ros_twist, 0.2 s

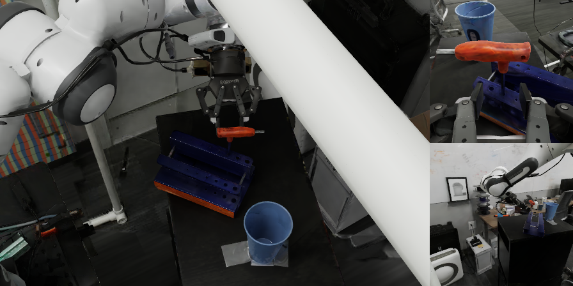R 568 64 130, -36 -78 -51, -91 41 1, 45. Camera 244 -507 1035, 26 51 -82, 89 -45 0

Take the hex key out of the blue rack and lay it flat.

twist: {linear: {x: 0.001, y: -0.001, z: -0.002}, angular: {x: 0.01, y: -0.02, z: -0.01}}
gripper: {position: 0.044}
